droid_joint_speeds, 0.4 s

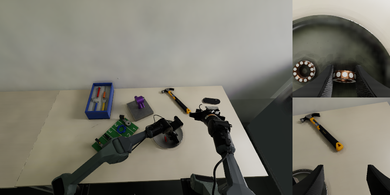R joints -10 60 -45 0 30 0, 304 -367 267, 75 -15 -64, -20 -98 -1, 56. L joints -61 158 -142 -1 55 1, 298 -239 26, 20 -37 -91, -88 -48 0, 28. Camera -111 -55 895, 64 -2 -77, -4 -100 0

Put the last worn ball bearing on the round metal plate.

[0.00, 0.00, 0.00, 0.00, 0.00, 0.00, 0.44, 0.00, 0.00, 0.00, 0.00, 0.00, 0.00, 0.56]
